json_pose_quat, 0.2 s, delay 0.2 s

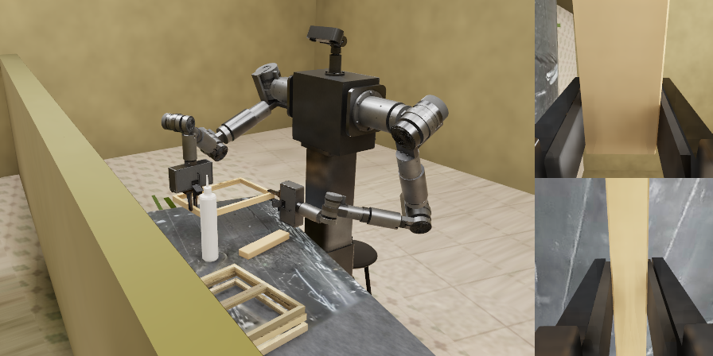R 511 -143 130, 0 1 -100, 100 10 0, 11. L 205 -100 119, 10 -99 0, 0 0 100, 22. Camera 1248 1417 859, -53 -78 -34, -83 56 0
{"right": {"position": [0.511, -0.143, 0.130], "rotation": [0.002, -0.673, -0.740, -0.002], "gripper": 0.011}, "left": {"position": [0.205, -0.100, 0.119], "rotation": [0.706, 0.707, 0.036, 0.036], "gripper": 0.022}}

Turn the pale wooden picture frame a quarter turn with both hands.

{"right": {"position": [0.513, -0.220, 0.129], "rotation": [0.003, -0.800, -0.599, -0.003], "gripper": 0.000}, "left": {"position": [0.246, -0.063, 0.117], "rotation": [0.703, 0.707, 0.049, 0.050], "gripper": 0.020}}
